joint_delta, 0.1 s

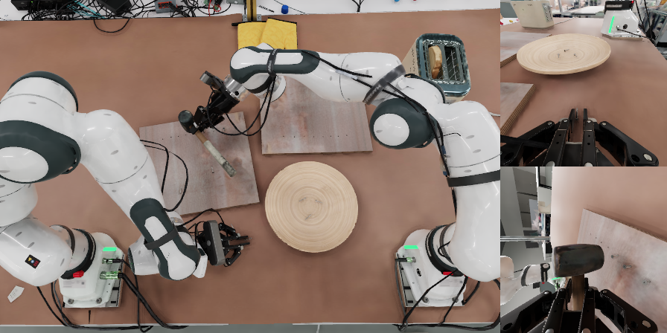R joints 30 62 28 -69 47 127 -22, 384 200 111, -50 71 -49, 28 -40 -87, 25. L joints -33 32 -47 -155 165 123 -150, 36 44 15, 20 -80 -57, -97 -23 -2, 18. Camera -97 -4 1034, 36 3 -93, -1 -100 -3

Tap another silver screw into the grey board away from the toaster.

R505543499526499506478476 L517488491496498516490482
